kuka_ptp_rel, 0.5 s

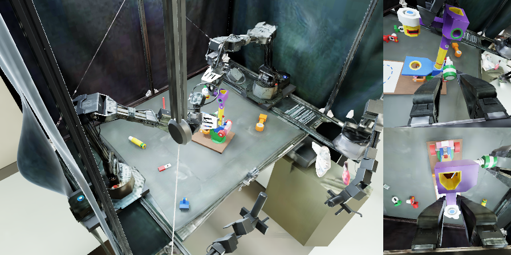R joints 2 17 -30 1 102 -102, -22 -31 281, -2 1 -100, -26 97 1, 18. L joints -30 -9 37 86 37 -123, -97 42 228, 18 -89 -41, -91 -31 27, 23. Camera -682 661 1017, 54 -46 -71, -66 -75 0

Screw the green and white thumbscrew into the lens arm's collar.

R: PTP_REL {A1 -0.05, A2 -0.53, A3 2.18, A4 -0.01, A5 -1.65, A6 -0.10}
R: GRIP(0.0)
L: GRIP(0.0)
